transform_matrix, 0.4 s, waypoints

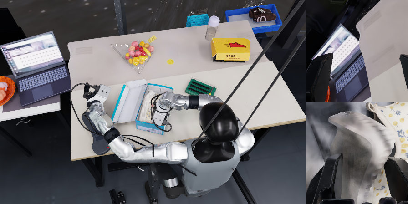R 258 167 74, 14 21 -97, 42 87 25, 37. L 358 457 211, 97 15 -18, -3 -69 -72, 59. Camera -326 255 1088, 55 -6 -84, -11 -99 0
right matrix: -0.895 0.423 0.140 0.258 0.445 0.872 0.207 0.167 -0.035 0.247 -0.968 0.074; gripper: 0.037
left matrix: 0.234 -0.027 0.972 0.358 -0.709 -0.689 0.152 0.457 0.666 -0.724 -0.180 0.211; gripper: 0.059

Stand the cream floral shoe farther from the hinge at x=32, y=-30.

right matrix: -0.799 0.482 0.361 0.256 0.601 0.672 0.432 0.127 -0.034 0.562 -0.827 0.204; gripper: 0.012
left matrix: 0.236 -0.026 0.971 0.358 -0.708 -0.690 0.153 0.457 0.666 -0.724 -0.181 0.211; gripper: 0.058
